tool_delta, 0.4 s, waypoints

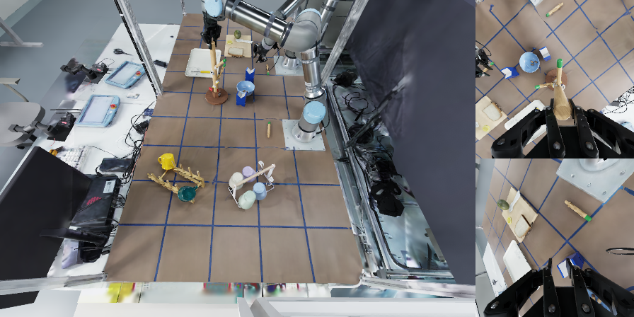R 159 848 1329, -28 86 43, 59 51 -63, 34. L -128 633 1105, 0 100 -1, -65 -1 -76, 35. Camera 1015, 2 87 49, 100 -3 0

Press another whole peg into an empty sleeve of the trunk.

R564581557484518426501 L500500500500500500465
